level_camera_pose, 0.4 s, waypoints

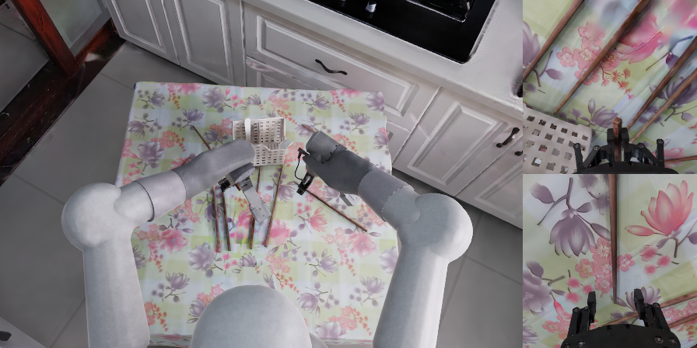R 140 1195 485, -7 100 5, -59 0 -81, 47. L -71 1174 481, -5 98 19, -82 7 -57, 8. Camera 1243, 0 92 40, 100 -1 0
R535799371493600505441500419047 L482794370495598519418507443008

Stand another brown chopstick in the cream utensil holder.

R535799371493600505441500419048 L488756374530592526440539430000
